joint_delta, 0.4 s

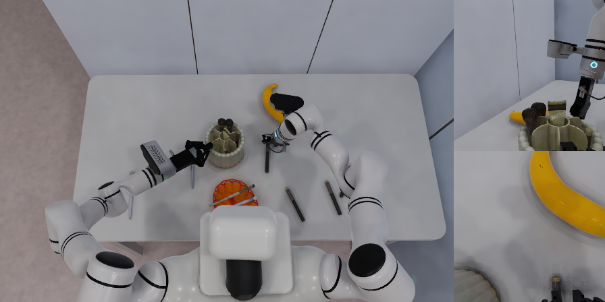R joints 59 105 -121 -44 56 63 40, 448 -136 31, 18 11 -98, -11 -99 -13, 20. L joints -28 -92 155 50 157 -46 -208, 411 66 126, 53 -81 -25, -84 -54 0, 0. Camera -35 30 1269, 35 -1 -94, -3 -100 0

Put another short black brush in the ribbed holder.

R530539513611520449441493
